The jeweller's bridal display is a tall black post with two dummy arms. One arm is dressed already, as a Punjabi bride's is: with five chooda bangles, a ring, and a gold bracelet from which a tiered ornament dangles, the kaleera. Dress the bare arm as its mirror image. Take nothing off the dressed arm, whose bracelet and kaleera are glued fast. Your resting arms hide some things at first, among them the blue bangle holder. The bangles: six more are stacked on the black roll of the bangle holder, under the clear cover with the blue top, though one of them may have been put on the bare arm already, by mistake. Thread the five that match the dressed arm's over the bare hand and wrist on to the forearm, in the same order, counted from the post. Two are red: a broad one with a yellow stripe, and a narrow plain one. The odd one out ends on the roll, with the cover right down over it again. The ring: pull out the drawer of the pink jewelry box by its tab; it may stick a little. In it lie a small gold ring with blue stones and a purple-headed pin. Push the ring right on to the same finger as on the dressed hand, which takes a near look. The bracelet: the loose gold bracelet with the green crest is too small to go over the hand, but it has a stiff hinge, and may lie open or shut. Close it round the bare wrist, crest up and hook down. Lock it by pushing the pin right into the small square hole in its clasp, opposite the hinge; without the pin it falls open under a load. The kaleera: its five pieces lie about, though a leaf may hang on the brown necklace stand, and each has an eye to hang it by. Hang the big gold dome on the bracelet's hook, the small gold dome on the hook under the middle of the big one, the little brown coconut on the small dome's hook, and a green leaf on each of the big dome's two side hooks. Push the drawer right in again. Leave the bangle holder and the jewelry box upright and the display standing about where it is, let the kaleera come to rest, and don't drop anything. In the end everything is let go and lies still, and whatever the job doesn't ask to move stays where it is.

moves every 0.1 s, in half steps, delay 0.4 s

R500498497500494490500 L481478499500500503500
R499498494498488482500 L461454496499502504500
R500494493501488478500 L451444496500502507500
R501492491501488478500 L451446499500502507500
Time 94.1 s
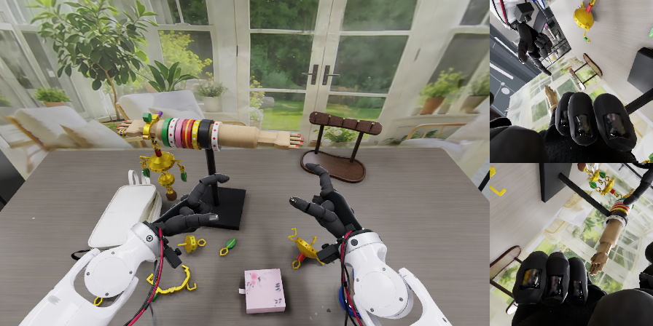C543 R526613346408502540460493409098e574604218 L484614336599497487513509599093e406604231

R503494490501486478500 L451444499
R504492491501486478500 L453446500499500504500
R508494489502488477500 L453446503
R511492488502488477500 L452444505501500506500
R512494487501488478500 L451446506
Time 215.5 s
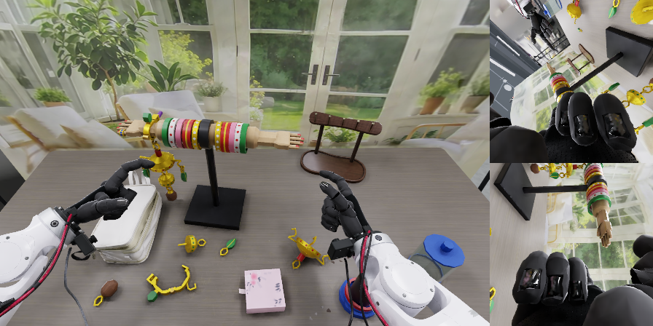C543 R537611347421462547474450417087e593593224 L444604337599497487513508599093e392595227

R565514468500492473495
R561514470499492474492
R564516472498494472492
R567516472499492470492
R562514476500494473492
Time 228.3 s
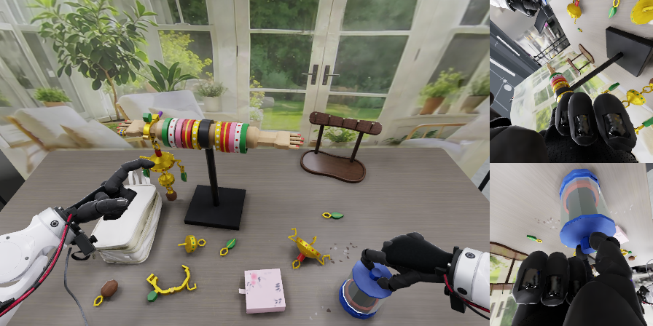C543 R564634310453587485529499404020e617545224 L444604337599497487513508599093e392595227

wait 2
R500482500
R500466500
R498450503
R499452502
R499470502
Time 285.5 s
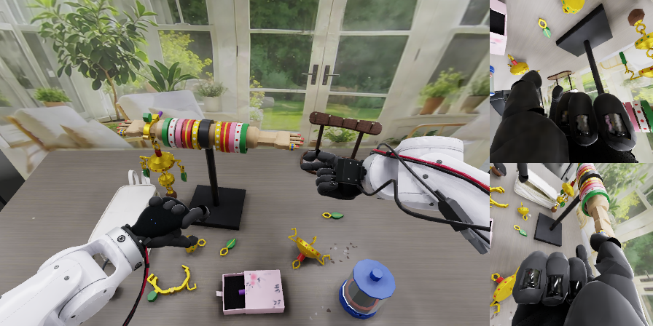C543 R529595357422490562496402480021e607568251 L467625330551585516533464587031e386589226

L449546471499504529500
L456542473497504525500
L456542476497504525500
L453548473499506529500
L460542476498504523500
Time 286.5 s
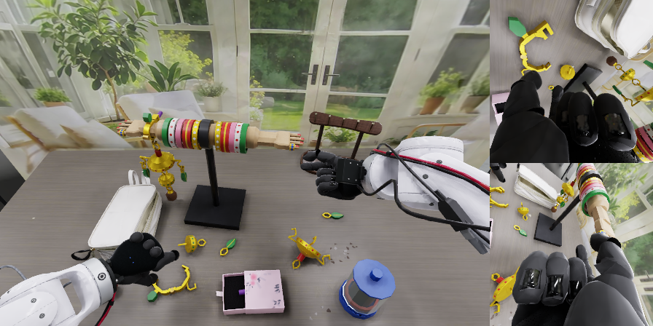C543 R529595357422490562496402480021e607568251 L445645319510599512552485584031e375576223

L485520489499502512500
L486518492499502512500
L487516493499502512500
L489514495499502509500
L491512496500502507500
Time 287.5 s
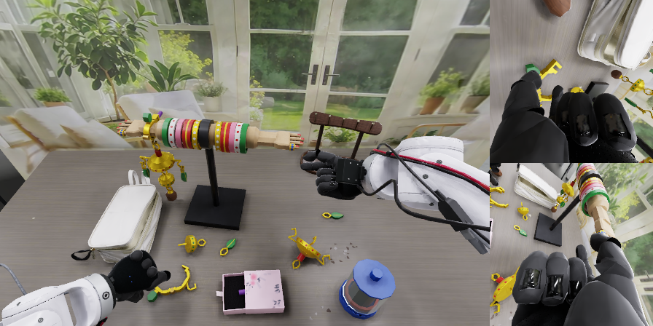C543 R529595357422490562496402480021e607568251 L437654314489599510557498582031e375575223

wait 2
L499512519
L499522536500502500500
L498520543
L499516536500502500500
L500510524
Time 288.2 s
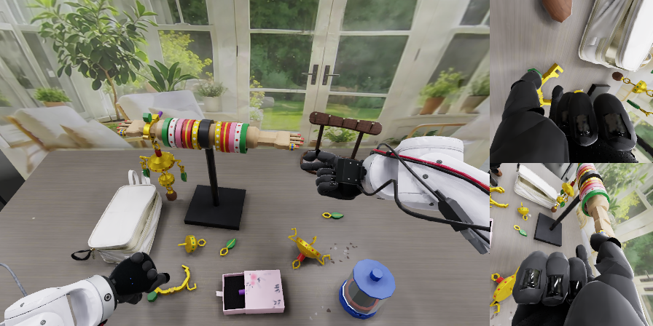C543 R529595357422490562496402480021e607568251 L436656315485599509557501582031e376577224

L499512512
L500516503
L501518498
L502516501
L500514503
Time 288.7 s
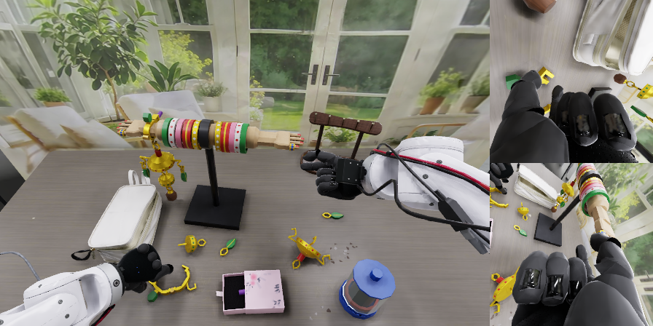C543 R529595357422490562496402480021e607568251 L436660322486599509558501581031e379582227

L502514501
L500512500
L500508500500500500474
L502502501500500500474
L502498501500500500491
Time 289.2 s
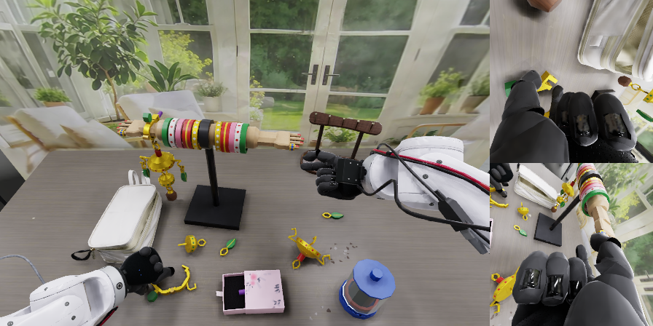C543 R529595357422490562496402480021e607568251 L436664322486598509558501581031e380584228

L500498500500500500493
L500498500500500500493
L500500500501500498493
hold
hold
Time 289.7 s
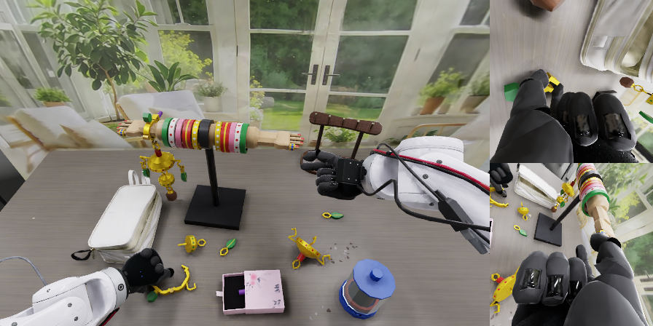C543 R529595357422490562496402480021e607568251 L436665322485599509558501581017e381584228

hold
hold
L499474502
L499450502
L500434503
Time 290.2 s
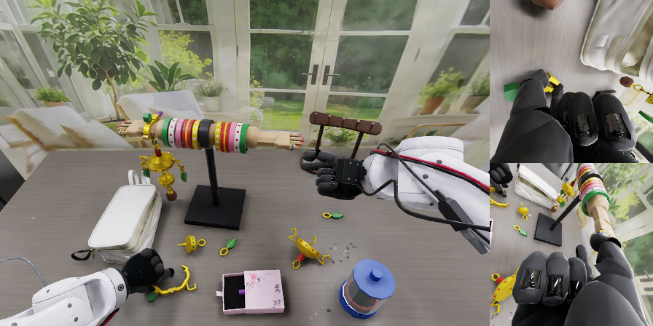C543 R529595357422490562496402480021e607568251 L436665322486599510558500581017e381584228

L503434500
L519438508502486501490
L536442519502470501490
L561454532502466497490
L568466542502466497490
L556480535501476496490
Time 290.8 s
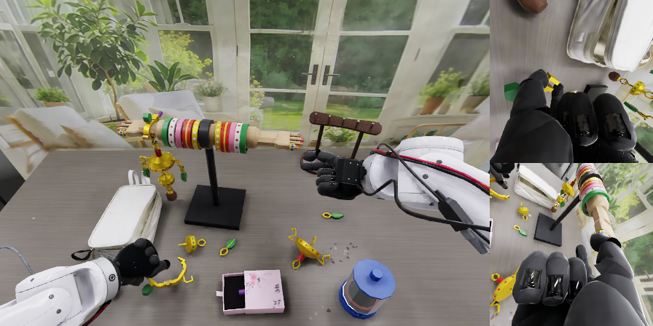C543 R529595357422490562496402480021e607568251 L435653322485598509556501583017e378580228

L556488538501480496490
L553496546501476498490
L567496551502476497490
L563500553501478498490
L562504555501478498490
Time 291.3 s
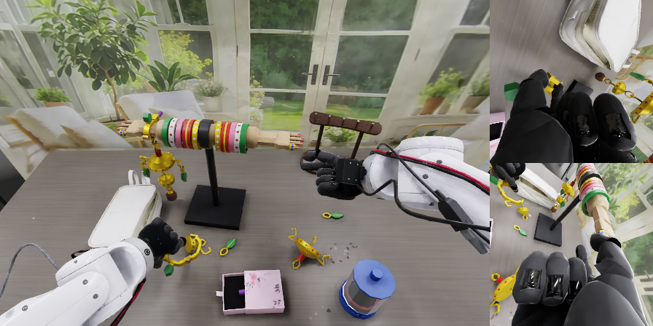C543 R529595357422490562496402480021e607568251 L447646330482598504530501595017e392594233

L562504555501478498490
L543502533500486497490
L539506535500486500490
L542516545500480500490
L555516550501480498490
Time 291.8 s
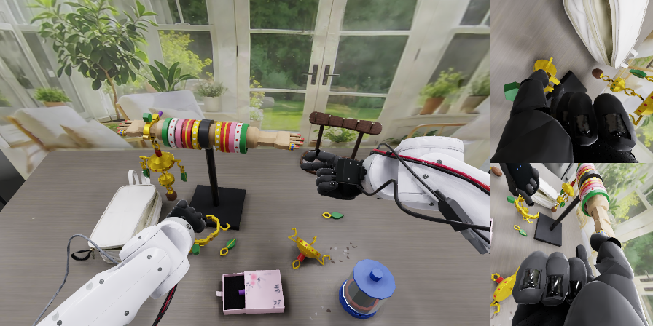C543 R529595357422490562496402480021e607568251 L461647343483598501509500600017e410603244

L537510534500486500490
L527512527500488500490
L523516526500488500490
L525518523500488500490
L520512520500490500490
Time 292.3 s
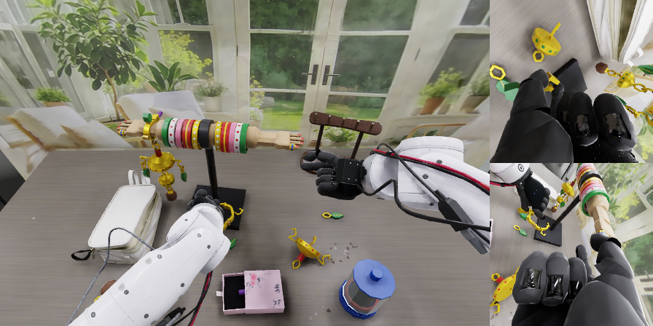C543 R529595357422490562496402480021e607568251 L470650352483599499494500600017e426605254

L518510516500494500490
L514506515500496500490
L513506512500496500490
L513504512501496498490
L513504512501494498490
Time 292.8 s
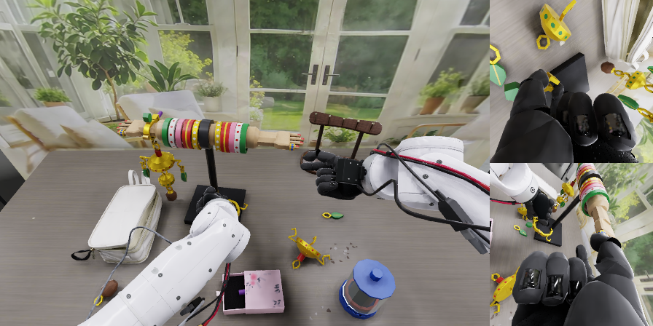C543 R529595357422490562496402480021e607568251 L474654357483599497484501599017e435604259

L511504513
L509500509
L504498505
L503496502
L503496502
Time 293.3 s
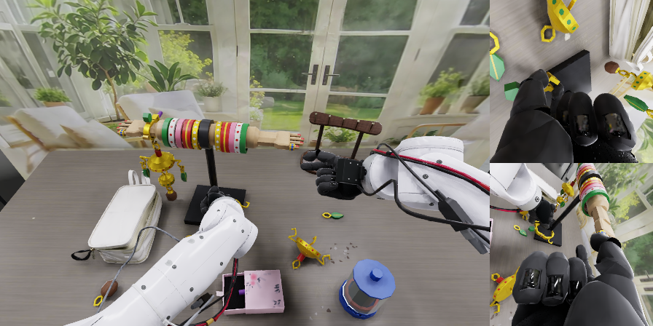C543 R529595357422490562496402480021e607568251 L476656359484599496480501598017e439602261

L503496502
L503496502
L503496502
L503496502
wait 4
L502508501
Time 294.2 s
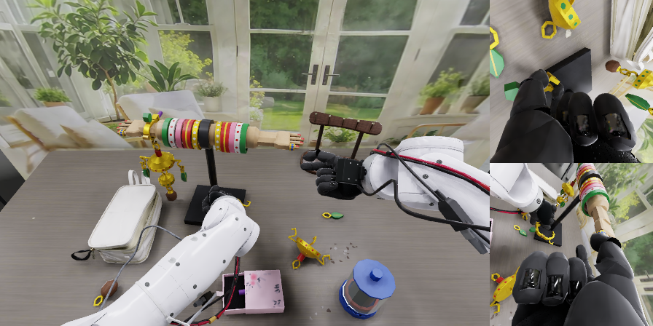C543 R529595357422490562496402480021e607568251 L477656360484599496480501598017e440602262

L500514503
L499518502498500499490
L500514500
L498510499
L498510499
L498512499
L500514497
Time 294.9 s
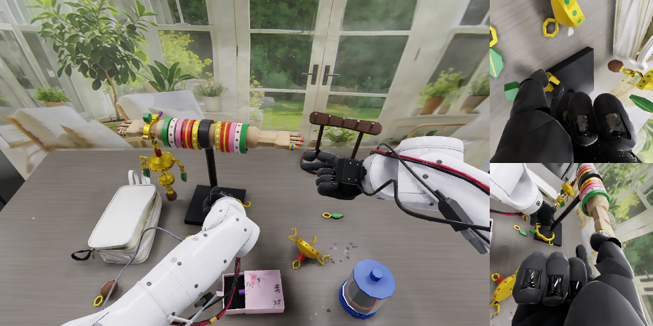C543 R529595357422490562496402480022e607568251 L477658360485599496480501598017e441602262

L500508497
L500504497
L500504497
L500504497
hold
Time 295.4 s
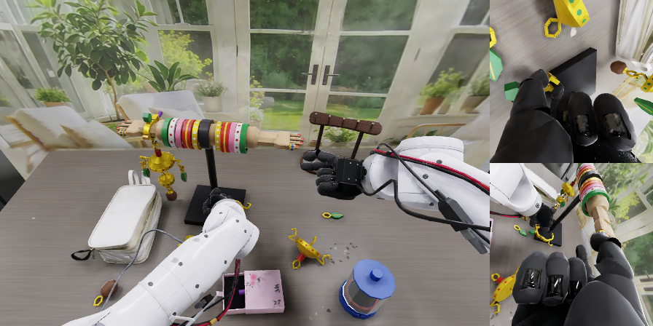C543 R529595357422490562496402480022e607568251 L477660361485599496480501598017e441602262

hold
L501502498500500500515
L500502500500500500515
L500502500500500500512
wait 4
L500470500
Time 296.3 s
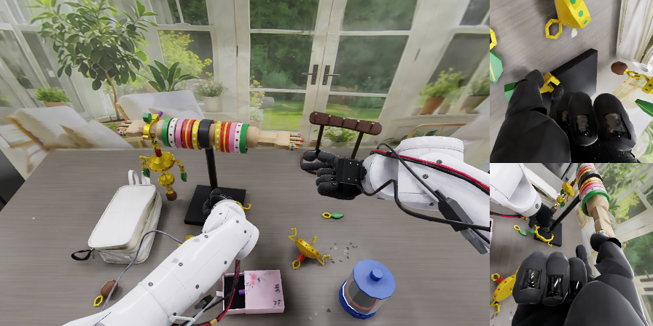C543 R529595357422490562496402480022e607568251 L477660360485599496480501598026e441602262

L500440500
L499450504
L496480505
L494500501
L496500499
L496500499
L496500499
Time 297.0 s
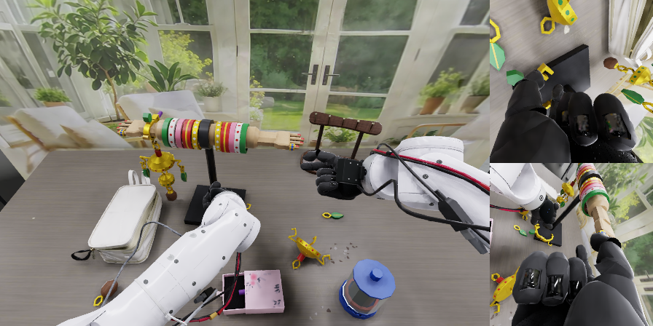C543 R529595357422490562496402480022e607568251 L477653360485599496480501598026e440602263

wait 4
L502500497504514505500
L505500496507530510500
L507500493509536514500
L507498493509534514500
L509498494511534513500
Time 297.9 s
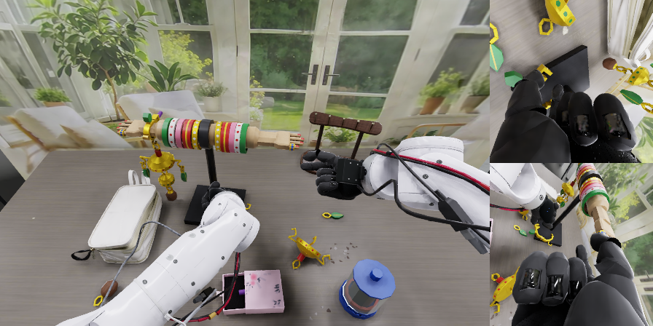C543 R529595357422490562496402480022e607568251 L477652360484599498483500599026e438602262

L506498495511536513500
L507496493508536513500
L507494493508536513500
L509492494509536514500
L506494495509534514500
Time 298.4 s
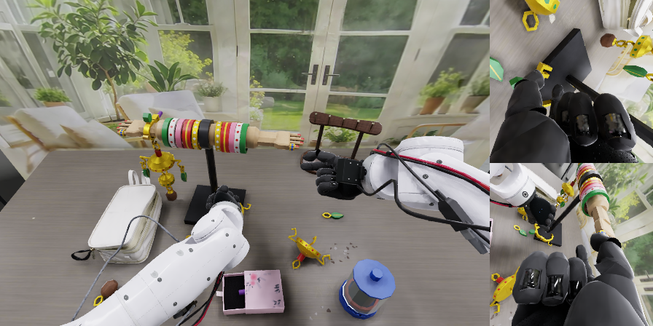C543 R529595357422490562496402480022e607568251 L479652359474596511512492599026e429603260

L508492496511534513500
L508490496511536513500
L508490496509536514500
L507488497509536514500
L507490497511536513500
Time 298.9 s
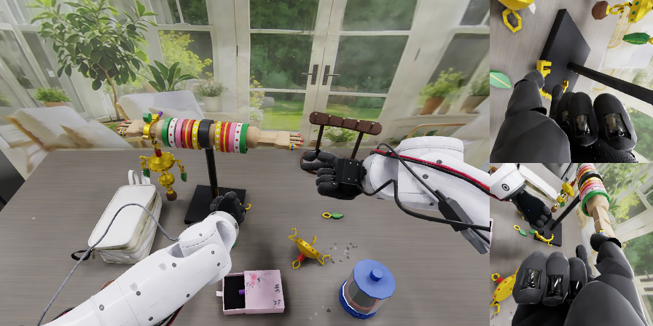C543 R529595357422490562496402480022e607568251 L481651357469590529546488588026e418601259

L507490497511534513500
L508494496509534514500
L508492496509536514500
L507496497511536513500
L506498499511534513500
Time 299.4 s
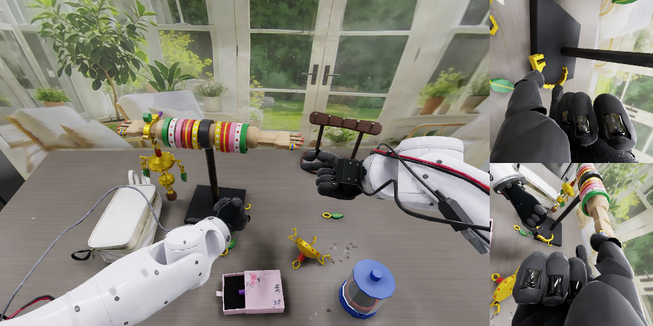C543 R529595357422490562496402480022e607568251 L483649356470584546573488568026e409596261

L504504498509534514500
L503506500509534514500
L500510500508532513500
L499512502509528511500
L498510503506522509500
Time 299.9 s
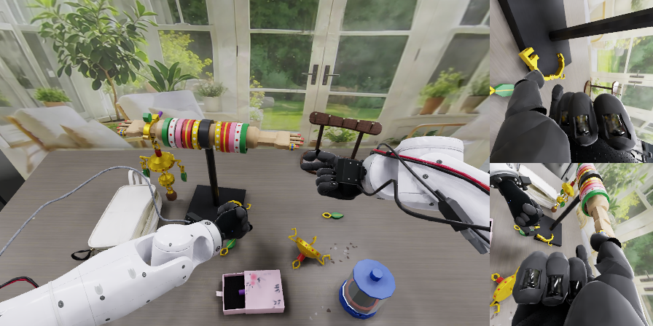C543 R529595357422490562496402480022e607568251 L485649354478576562591493540026e403591264

L499506502502510504500
L499500504
hold
hold
hold
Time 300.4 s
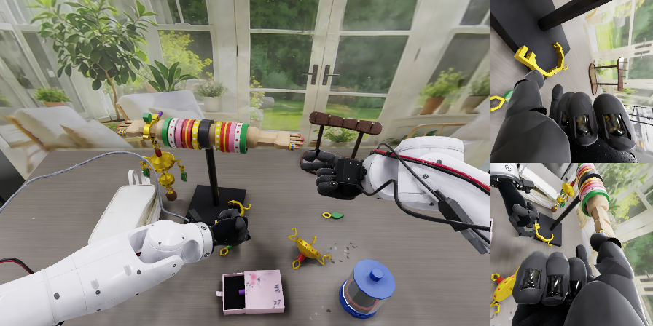C543 R529595357422490562496402480022e607568251 L486651354486571569598500520026e401588267

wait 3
L502514501
L502528501
L501534498
L501522496
L500518497
L501518498497500500500
L501520498
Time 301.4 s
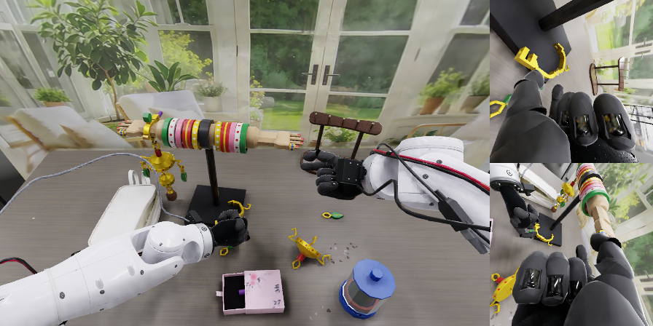C543 R529595357422490562496402480022e607568251 L486654355486570570598499520026e402588267

L501518498
L501518498
L501518496
L501514496
L500508497499500502473
